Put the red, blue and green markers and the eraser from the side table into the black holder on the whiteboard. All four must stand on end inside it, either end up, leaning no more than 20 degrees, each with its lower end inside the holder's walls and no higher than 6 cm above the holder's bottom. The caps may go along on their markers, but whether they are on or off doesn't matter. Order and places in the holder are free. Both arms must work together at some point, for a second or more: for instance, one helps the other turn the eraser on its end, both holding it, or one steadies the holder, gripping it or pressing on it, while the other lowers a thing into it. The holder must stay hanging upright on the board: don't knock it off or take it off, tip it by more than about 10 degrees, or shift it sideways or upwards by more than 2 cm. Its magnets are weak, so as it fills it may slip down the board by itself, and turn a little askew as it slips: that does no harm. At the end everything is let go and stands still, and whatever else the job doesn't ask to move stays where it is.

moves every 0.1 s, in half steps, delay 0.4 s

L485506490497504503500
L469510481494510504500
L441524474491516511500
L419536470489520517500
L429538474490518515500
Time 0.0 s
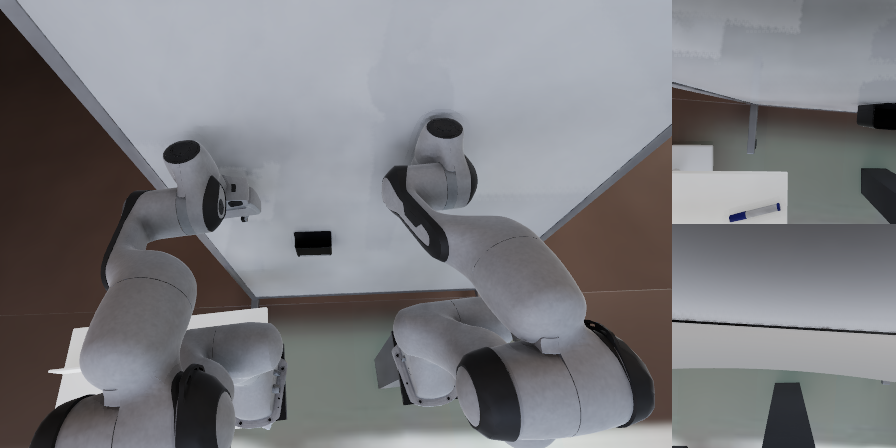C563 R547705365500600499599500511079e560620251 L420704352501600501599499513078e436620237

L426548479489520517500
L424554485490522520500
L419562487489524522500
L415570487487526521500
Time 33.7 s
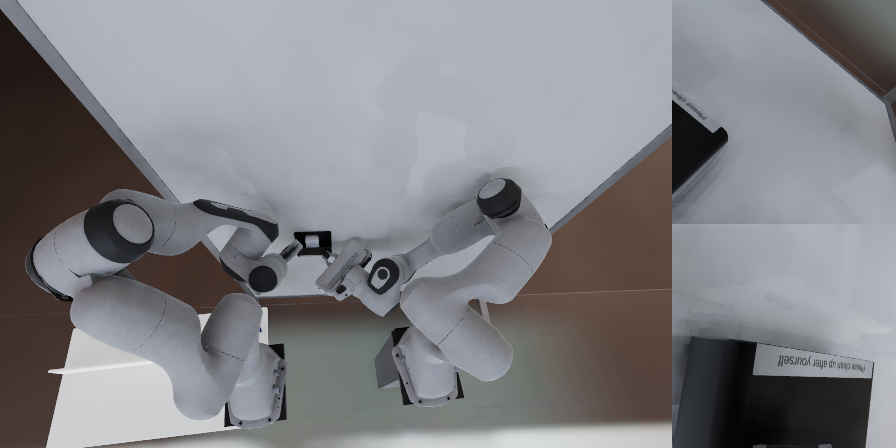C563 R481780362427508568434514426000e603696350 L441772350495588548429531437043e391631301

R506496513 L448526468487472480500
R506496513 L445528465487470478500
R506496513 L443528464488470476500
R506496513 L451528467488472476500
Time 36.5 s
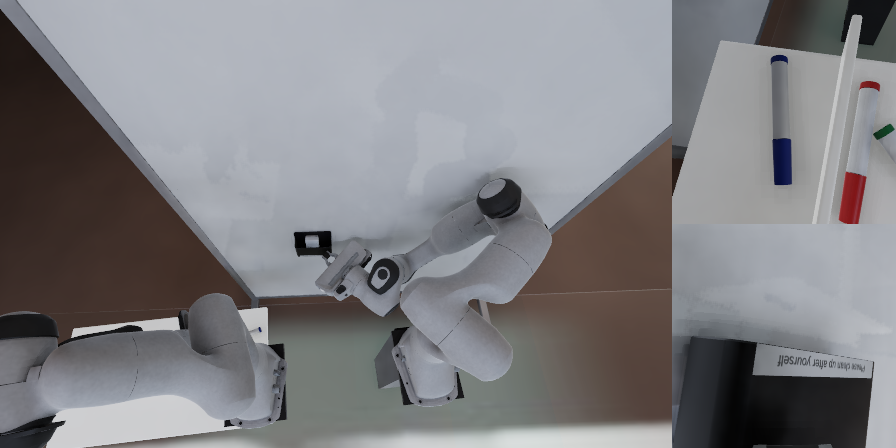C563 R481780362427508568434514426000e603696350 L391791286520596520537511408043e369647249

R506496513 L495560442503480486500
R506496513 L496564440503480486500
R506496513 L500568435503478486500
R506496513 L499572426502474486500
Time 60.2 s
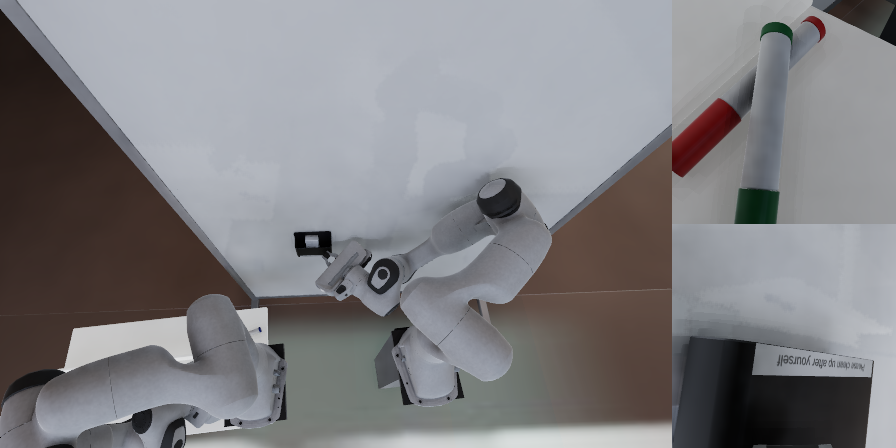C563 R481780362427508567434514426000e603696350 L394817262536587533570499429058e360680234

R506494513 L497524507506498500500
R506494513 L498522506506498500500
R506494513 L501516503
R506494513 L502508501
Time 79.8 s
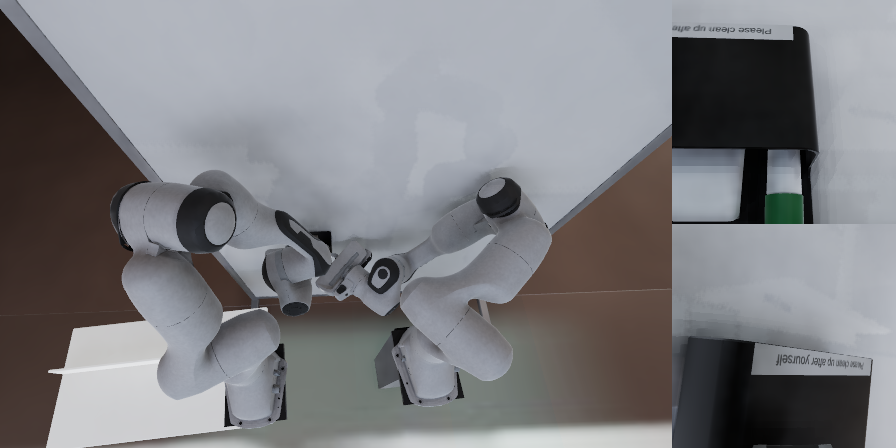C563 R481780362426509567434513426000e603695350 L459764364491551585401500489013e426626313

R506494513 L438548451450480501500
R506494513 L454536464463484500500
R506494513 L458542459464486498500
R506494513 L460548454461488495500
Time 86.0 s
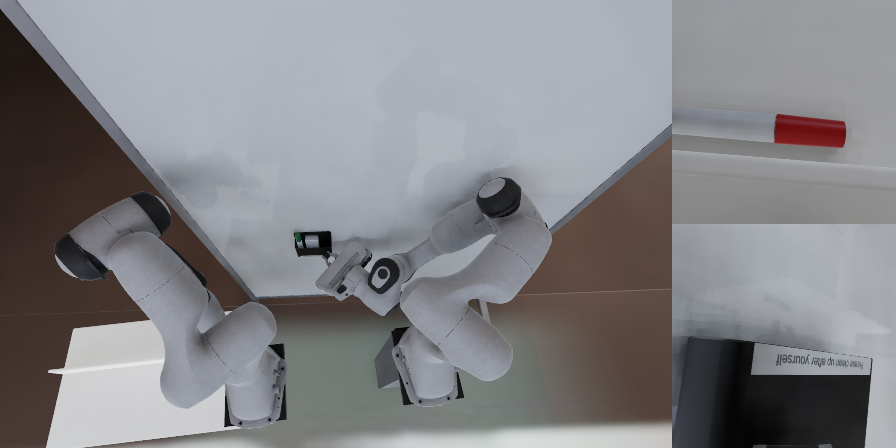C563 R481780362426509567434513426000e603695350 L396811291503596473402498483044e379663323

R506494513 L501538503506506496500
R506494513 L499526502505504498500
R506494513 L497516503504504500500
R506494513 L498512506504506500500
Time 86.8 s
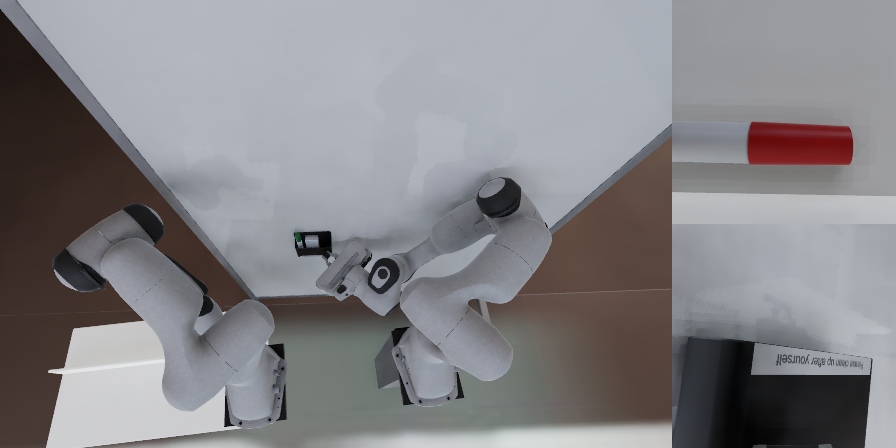C563 R481780362426509567434513426000e603695350 L396820289503596473401499486044e373671321

R506494513 L488506530503502499500e498500499
R506494513 L486504540501496498500e504500506
R506494513 L486502546501494498500
R506494513 L488502551501488498500
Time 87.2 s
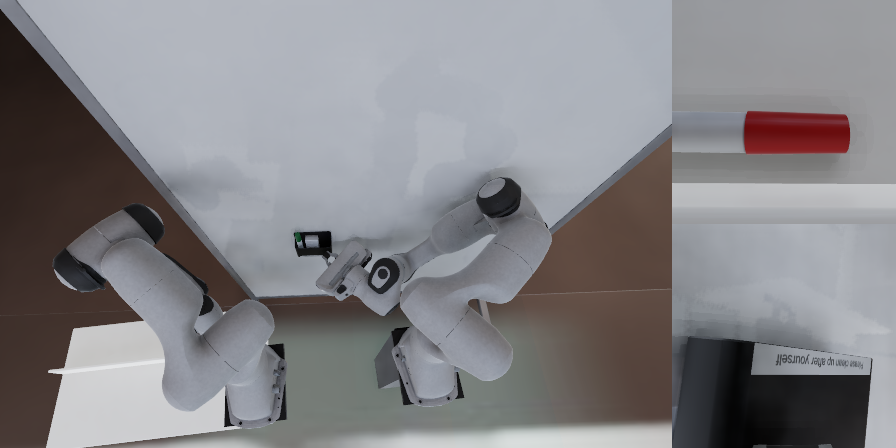C563 R481780362426509567434513426000e603695350 L395820290502596474401499488044e373671321

R506494513 L487500553501484498500
R506494513 L492498546501480498500
R506494513 L494500541500478500500
R506494513 L497500529498480499500
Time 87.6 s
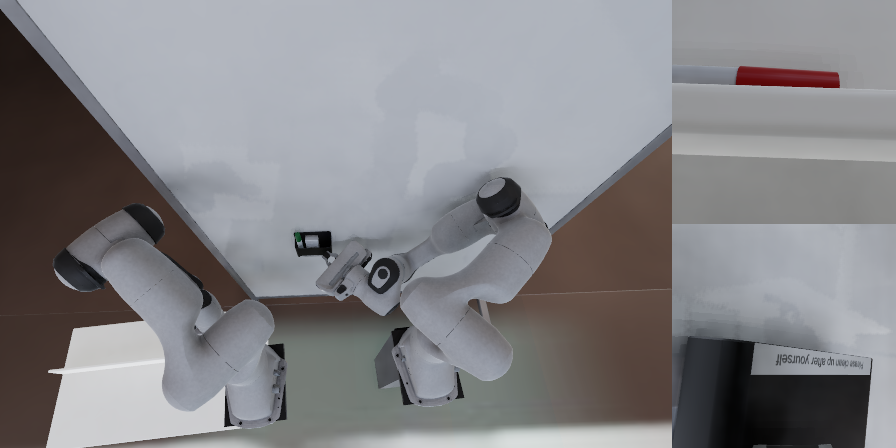C563 R481780362426509567434513426000e603695350 L393821296504597474402500482044e373671321

R506494513 L498500521498482499500
R506494513 L500500511498488499500
R506494513 L500502504497492501500
R506494513
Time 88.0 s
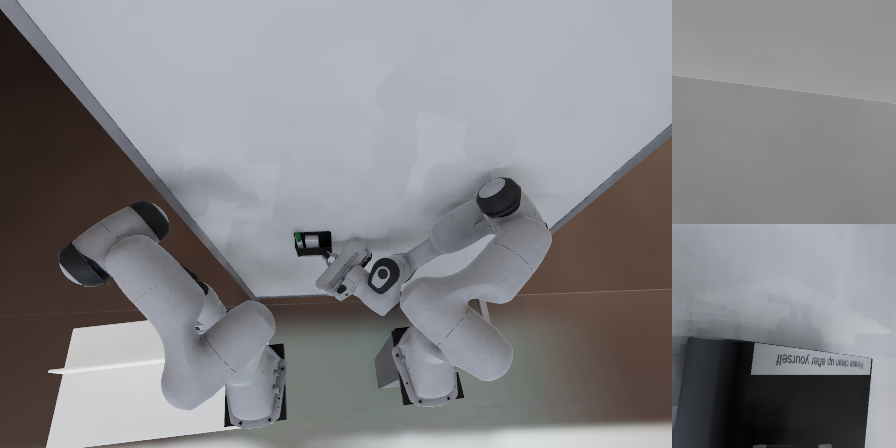C563 R481780362426509567434513426000e603695350 L392821303507597476404500472044e375671323

R506494513
R506494513 L501488498
R506494513 L500474496
R506494513 L500462496501492498500
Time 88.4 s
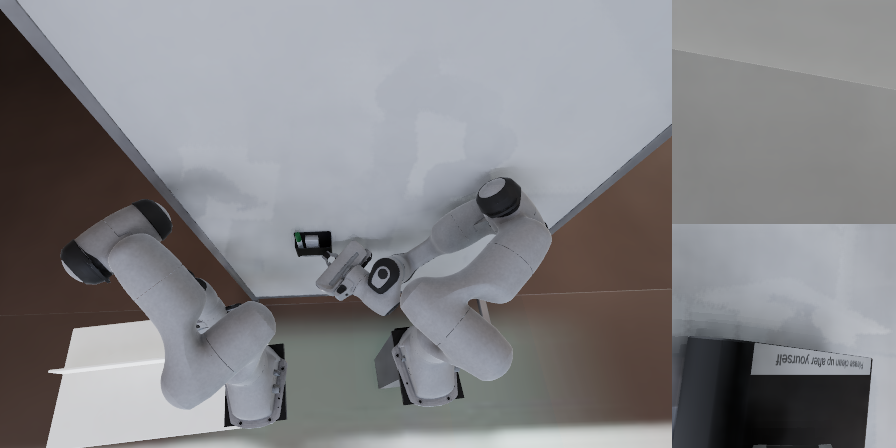C563 R481780362426509567434513426000e603695350 L392820305509597476405500468044e376671324

R506494513 L498450499503488499500
R506494513 L497448503503474497500
R506494513 L496446505504462495500
R506494513 L493450506503454493500
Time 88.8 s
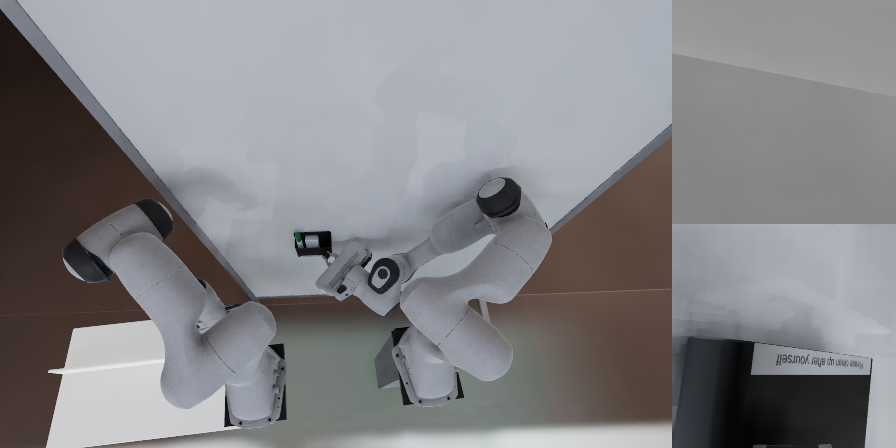C563 R481780362426509567434513426000e603695350 L393820304510596475406501467044e376670325

R506494513 L493454506501448492500
R506494513 L491460505501446492500
R506494513 L493464506499446493500
R506494513 L493470508497446497500
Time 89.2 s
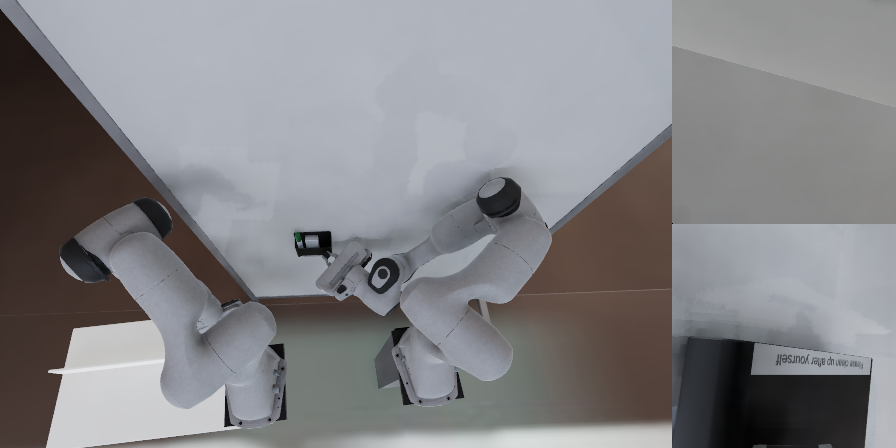C563 R481780362426509567434513426000e603695350 L392815305516596478412504453044e376669324

R506494513 L492474510496446499500
R506494513 L493478512496446500500
R506494513 L494478515495446502500
R506494513 L493476519493446501500
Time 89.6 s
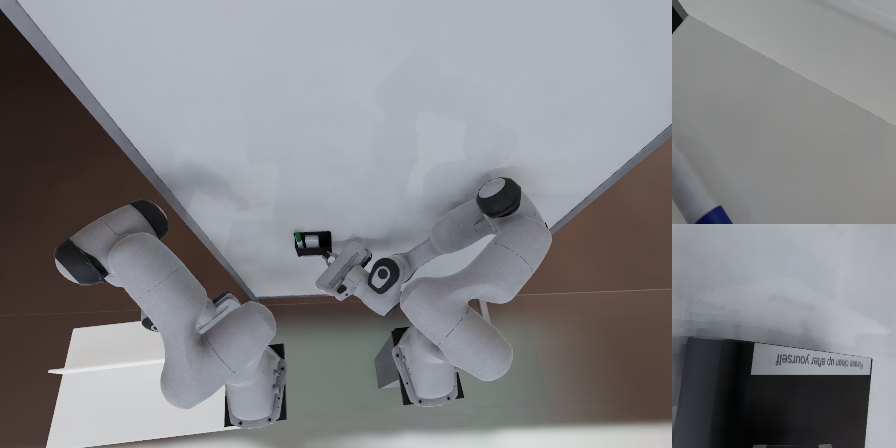C563 R481780362426509567434513426000e603695350 L391811306526595483428507431044e376668322

R506494513 L489474522490446503500
R506494513 L487474523491454501500
R506494513 L488478525491466501500e515490510
R506494513 L490482526493474501500e509492504
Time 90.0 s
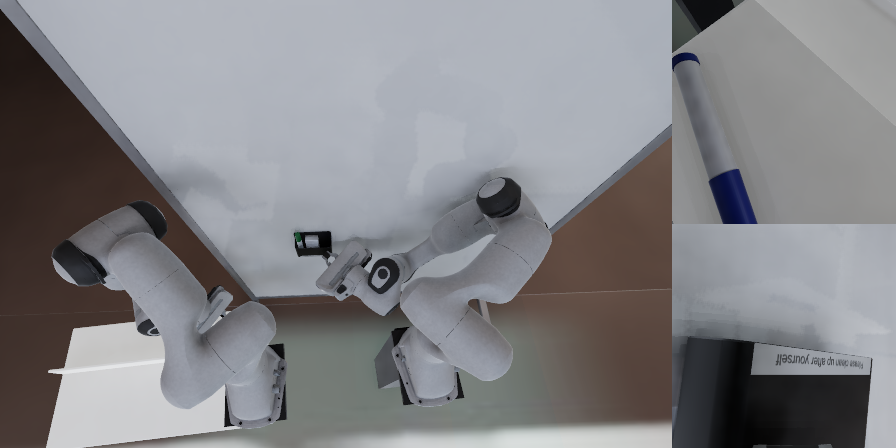C563 R481780362426509567434513426000e603695350 L389810309530595489449505414044e376667322

R506494513 L490486520496482500500
R506494513 L490486520498486499500
R506494513 L491484516499488497500
R506494513 L492484514499490497500
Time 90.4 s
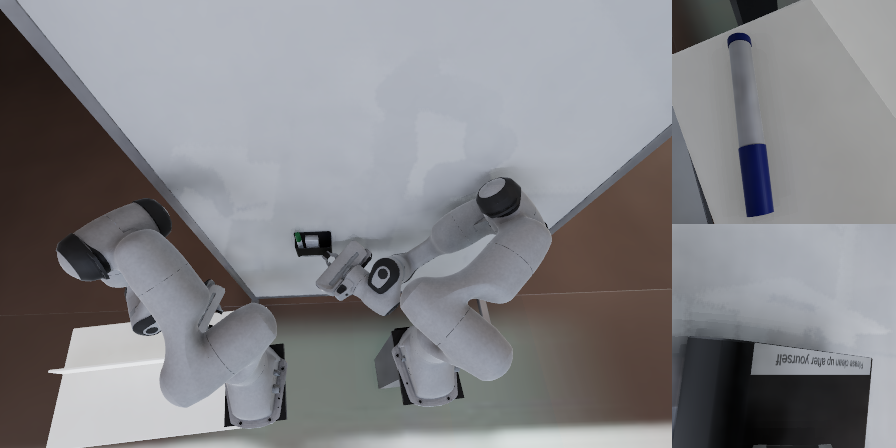C563 R481780362426509567434513426000e603695350 L387807312532594491469501405044e377667324

R506494513 L492484510497492497500e496492490
R506494513 L494488504e494492489
R506494513 L496490505
R506494513 L497492507
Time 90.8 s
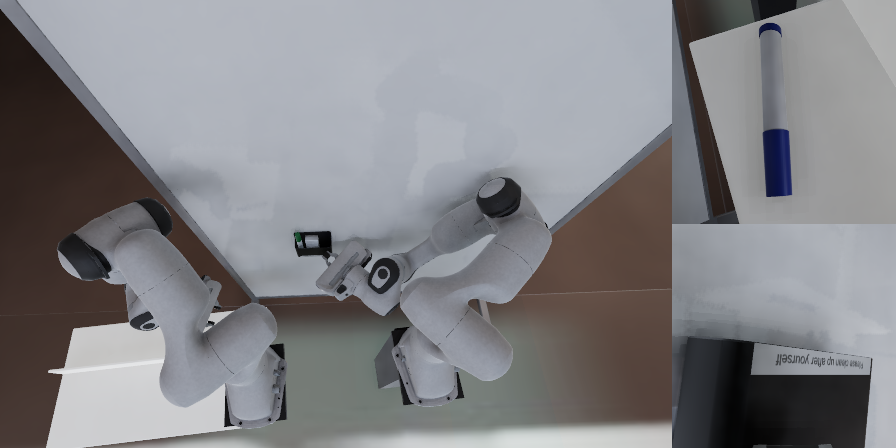C563 R481780362426509567434513426000e603695350 L386806315533594493477501403044e378667324

R506494513 L497492501
R506494513 L498492499
R506494513 L499492497
R506494513 L497492501
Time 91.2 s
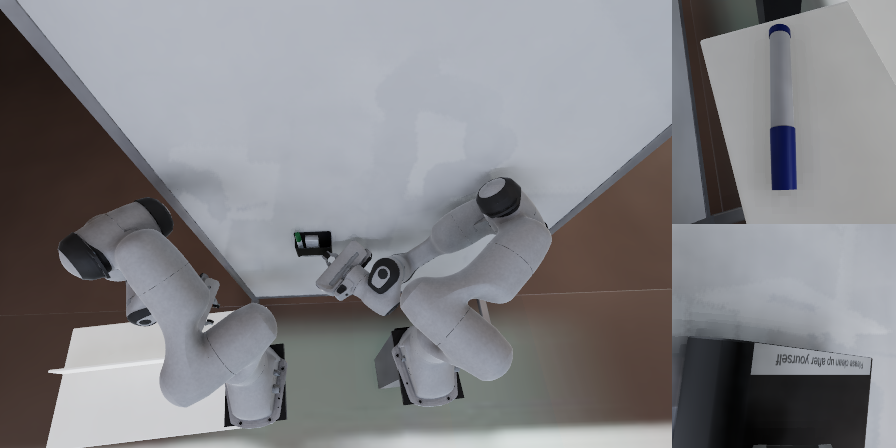C563 R481780362426509567434513426000e603695350 L385805316533594492479499402044e378667324

R506494513 L497494501
R506494513 L497494503
R506494513 L499494502
R506494513 L499494502
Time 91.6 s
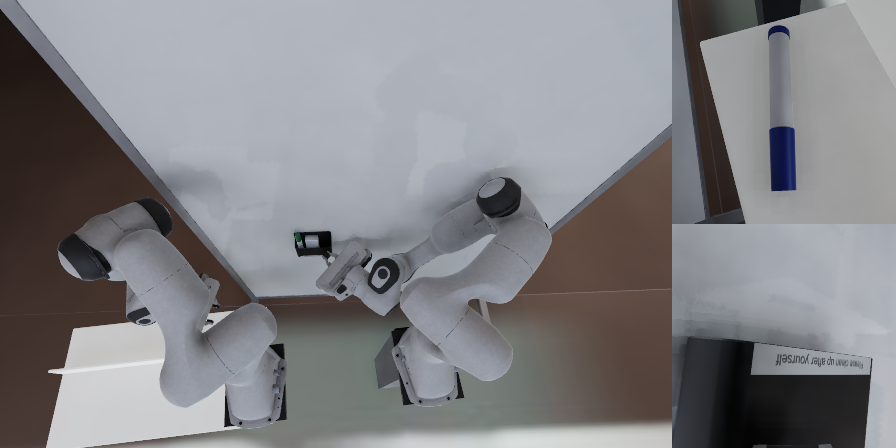C563 R481780362426509567434513426000e603695350 L385805315534594492479499402044e377667324

R506494513
R506494513
R506494513 L505500498
R506494513 L505500498
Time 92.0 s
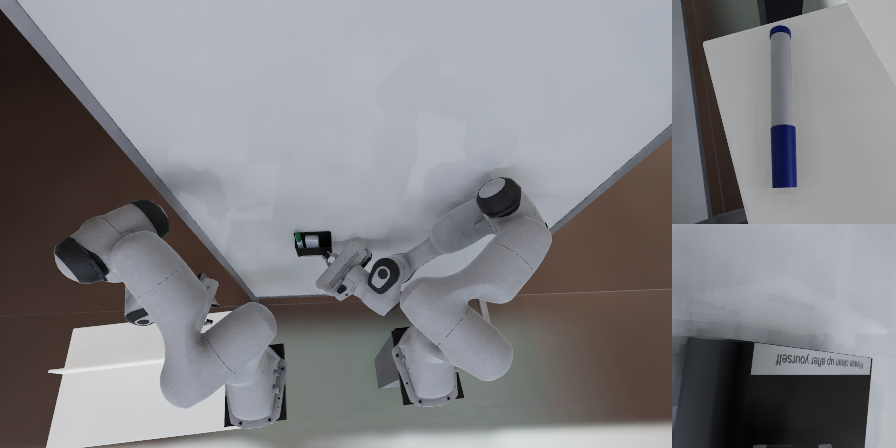C563 R481780362426509567434513426000e603695350 L385805316534594493479500402044e376667323

R506494513 L505500498
R506494513 L503500497
R506494513 L504500495
R506494513 L503500497
R506494513
R506494513
R506494513
R506494513
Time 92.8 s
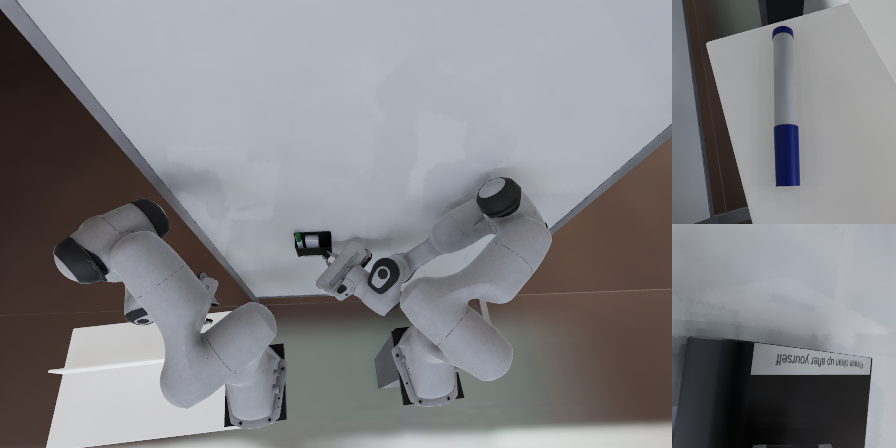C563 R481780362426509567434513426000e603695350 L385804316534594493479500402044e376666323

R506494513 L510516497
R506494513 L522530494499498502500
R506494513 L535546493
R506494513 L544556492
R506494513 L535550493503494497500e451532461
R506494513 L528550490504494495500e446538457
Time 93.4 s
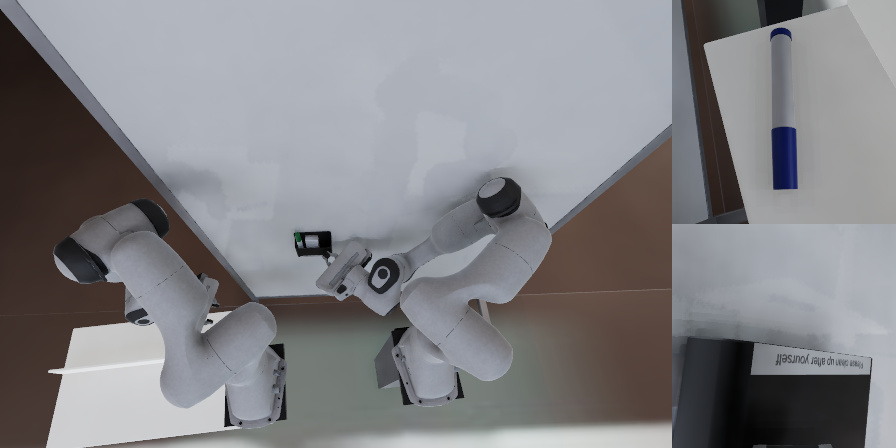C563 R481780362426509567434513426000e603695350 L386805315533594492479499402044e376667322

R506494513 L521548491504496495500
R506494513 L516546491504498495500
R506494513 L511536494504500495500
R506494513 L510534497506500496500
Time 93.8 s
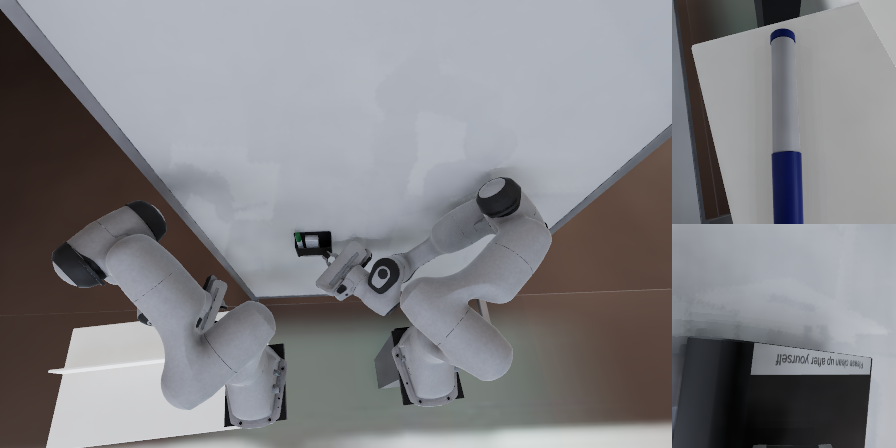C563 R481780362426509567434513426000e603695350 L392811315532594491480498402044e373669320

R506494513 L506534500506500496500
R506494513 L506534500506500496500
R506494513 L506534500
R506494513 L506534500
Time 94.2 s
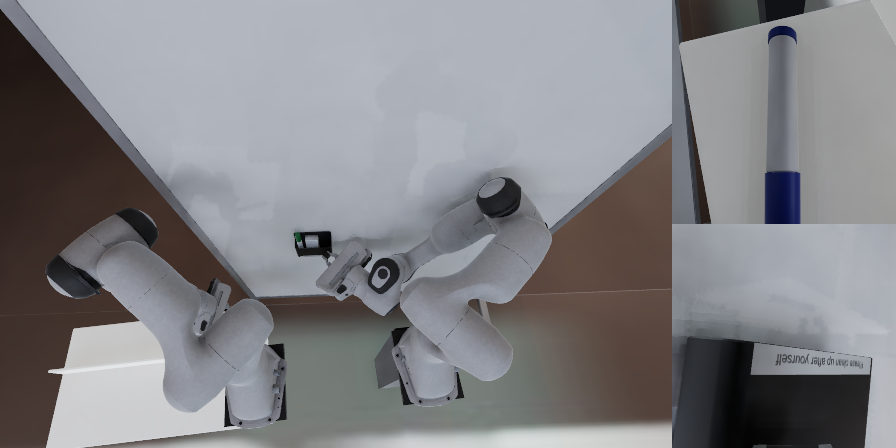C563 R481780362426509567434513426000e603695350 L394815313532594492482498402044e370671317

R506494513 L506536502
R506494513 L503534503
R506494513 L500532504
R506494513 L497528507
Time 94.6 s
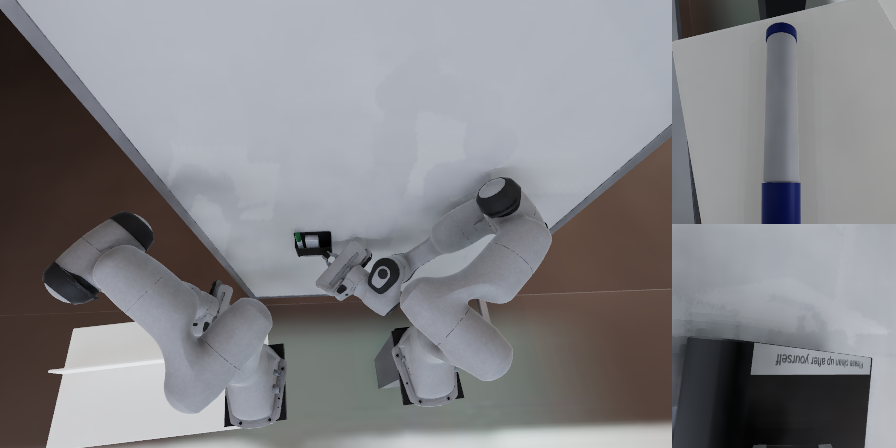C563 R481780362426509567434513426000e603695350 L395817313532594492482498402044e368673315

R506494513 L495526507
R506494513 L495524507
R506494513 L497524507
R506494513 L498522506
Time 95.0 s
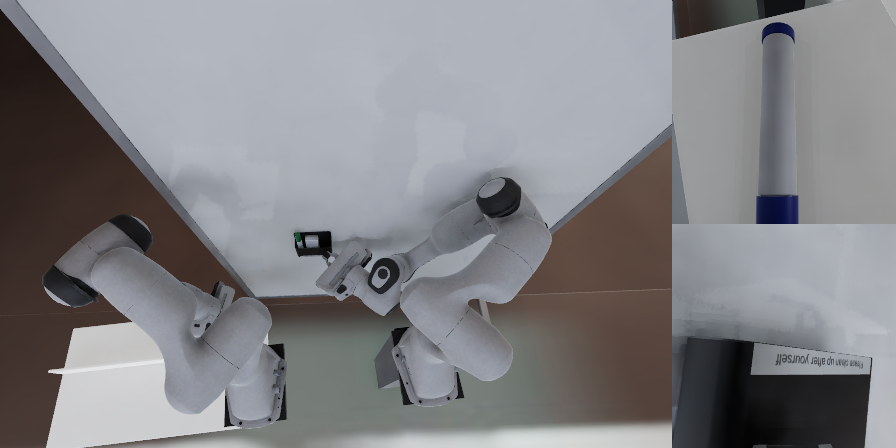C563 R481780362426509567434513426000e603695350 L396818312533594492482498402044e367674314

R506494513 L499516502
R506494513 L500510500
R506494513
R506494513 L500496504
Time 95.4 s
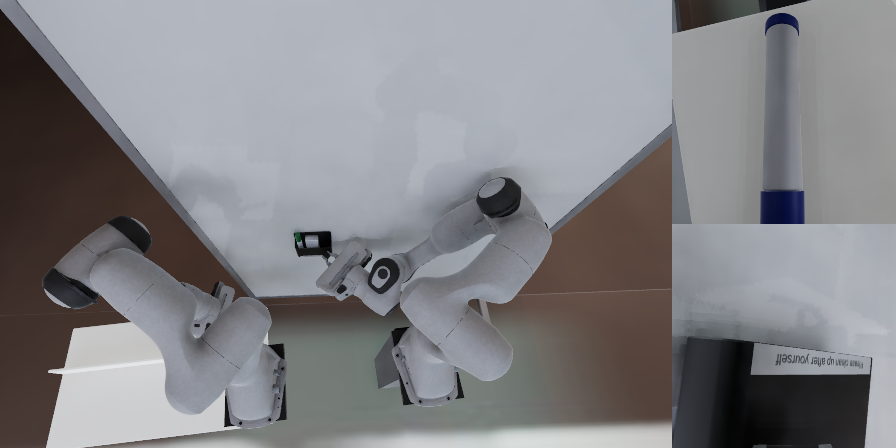C563 R481780362426509567434513426000e603695350 L395820313533594493482499402044e366676313

R506494513 L500494504
R506494513 L500494504
R506494513 L500494504
R506494513 L500494504
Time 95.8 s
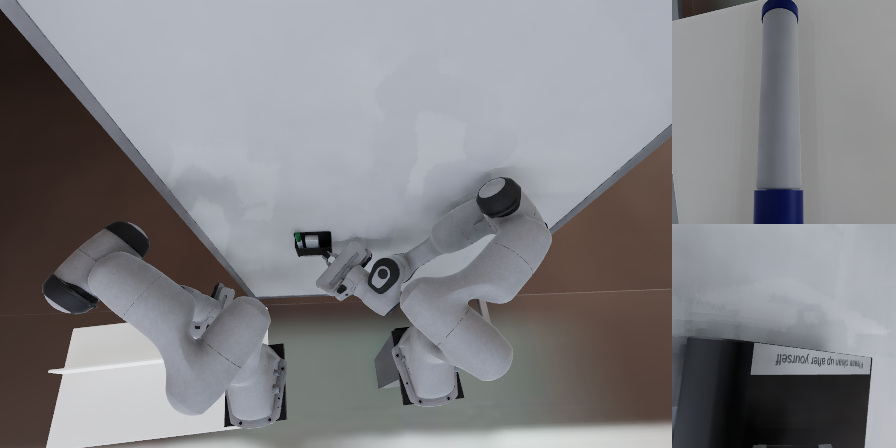C563 R481780362426509567434513426000e603695350 L395822313534594494482500402044e364678312

R506494513 L499496502
R506494513 L498496499
R506494513 L498496499
R506494513 L499496497
R506494513 L499496497
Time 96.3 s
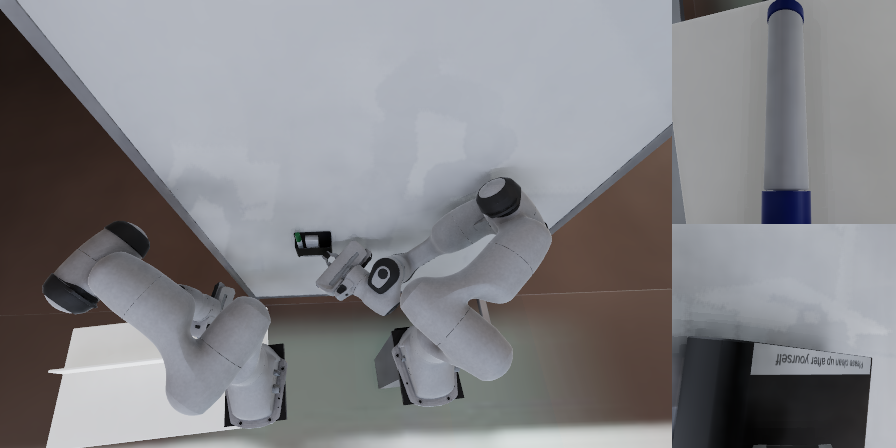C563 R481780362426509567434513426000e603695350 L396821314535594495482501402044e364678312

R506494513 L497496497
R506494513 L497496497
R506494513 L497496497
R506494513 L497496497
R506494513
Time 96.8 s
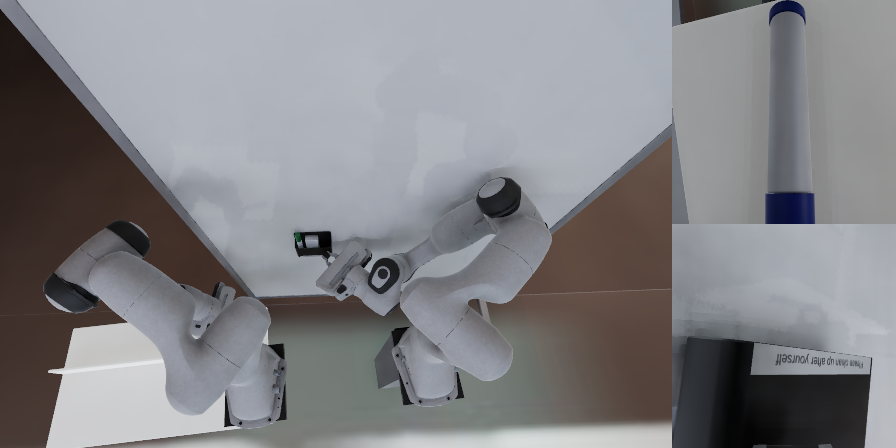C563 R481780362426509567434513426000e603695350 L396821314535594494482501402044e364678313

R506494513
R506494513
R506494513 L504498500
R506494513 L504498500
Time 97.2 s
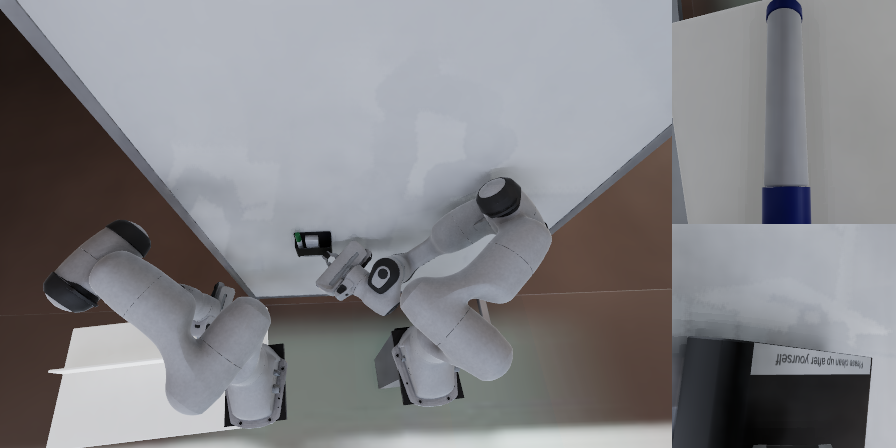C563 R481780362426509567434513426000e603695350 L395821313534594494482501402044e365678313

R506494513 L504498500
R506494513
R506494513
R506494513
R506494513
R506494513
R506494513
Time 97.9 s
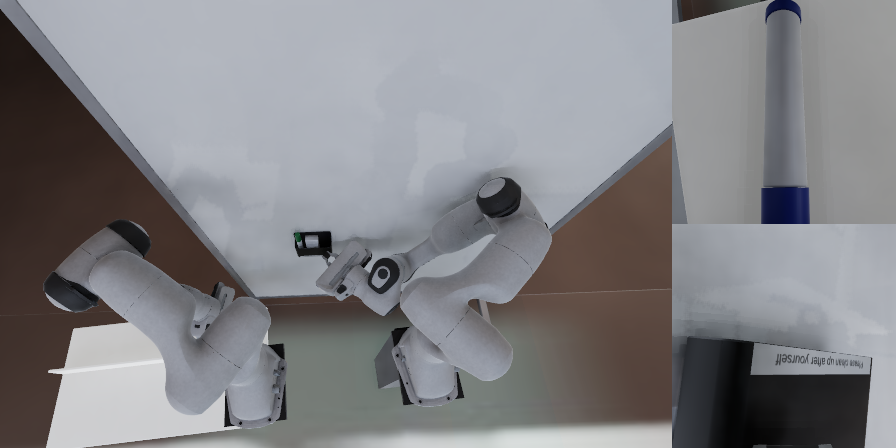C563 R481780362426509567434513426000e603695350 L396821313534594494481501402044e365677313

R506494513
R506494513
R506494513
R506494513 L500502500499500502460
R506494513 L500502500499500502460
R506494513 L500502500499500502471
R506494513 L500502500499500502482
R506494513 L500502500499500502482
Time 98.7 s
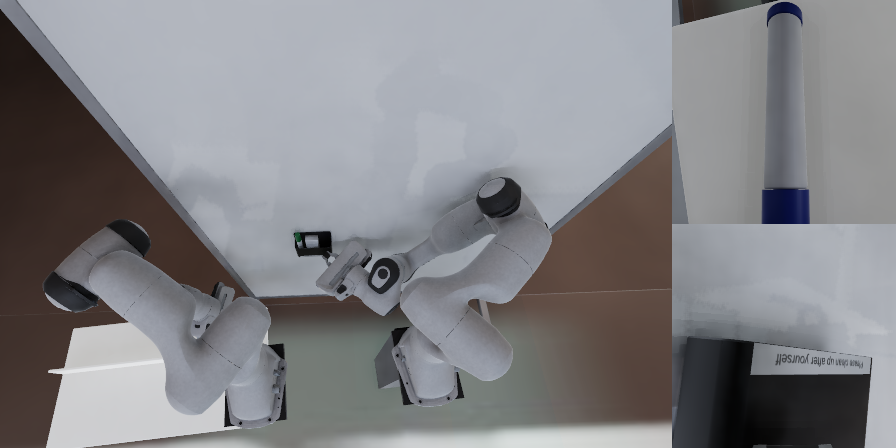C563 R481780362426509567434513426000e603695350 L396821313534594494482500402029e365677313

R506494513 L500502500500500500482
R506494513 L500488500
R506494513 L500476500
R506494513 L497470501506508502490
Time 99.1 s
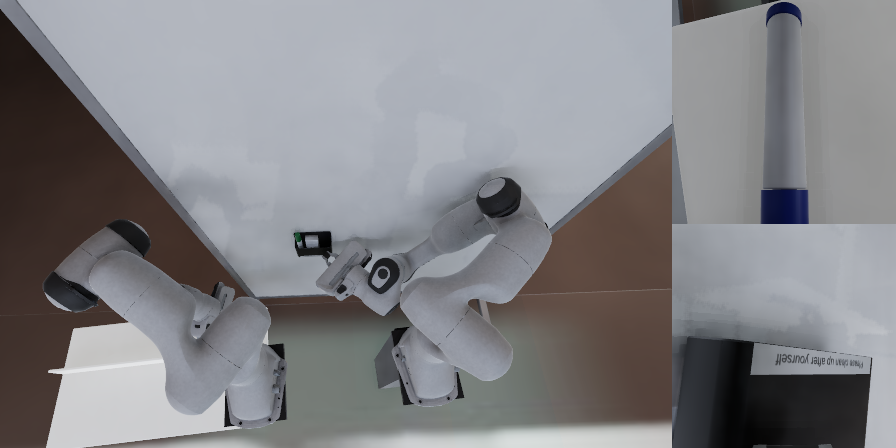C563 R481780362426509567434513426000e603695350 L396821313534594494482500402018e365677313

R506494513 L497466503510514506490
R506494513 L501460509520524510490
R506494513 L508456512528532511490
R506494513 L519444518536534512490
